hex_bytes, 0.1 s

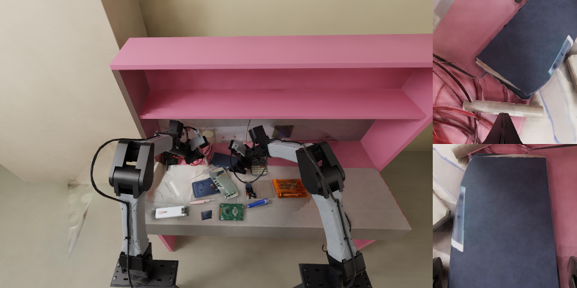R 63 788 575, -69 70 17, 25 1 97, 94. L -86 754 586, 64 73 25, 38 -2 -93, 0. Camera 801, -2 75 66, 100 2 0

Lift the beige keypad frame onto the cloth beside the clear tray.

8008008007FA8067FA0D1800800800800800800FF5
